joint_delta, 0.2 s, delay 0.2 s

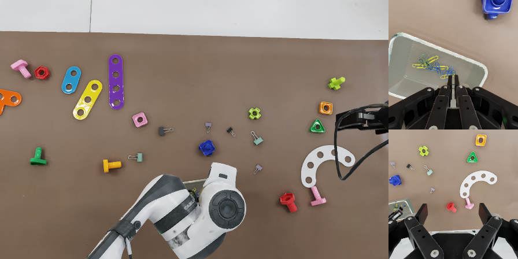R joints 4 -2 0 -96 0 93 10, 539 -356 346, -2 1 -100, -8 -100 -1, 87. L joints -52 16 -3 -114 1 129 -82, 373 -56 65, -1 1 -100, 50 -87 -1, 7. Camera 451 16 883, 15 -3 -99, 1 -100 3

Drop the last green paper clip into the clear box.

R500500500500500500500501 L497490501463500534484493
